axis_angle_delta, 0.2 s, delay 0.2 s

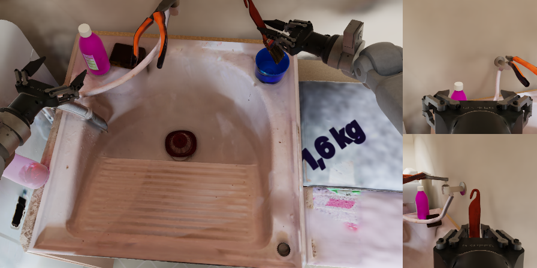R 724 -113 173, 51 83 -22, 85 -52 2, 23. L 539 332 233, 93 -28 -25, -28 -96 2, 102. Camera 95 1 910, 40 3 -92, 7 -100 0

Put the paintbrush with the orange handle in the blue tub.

right position: 0.1 0.0 -4.2; rotation: 0.12 -0.99 -0.03 0.3; gripper: 0.0
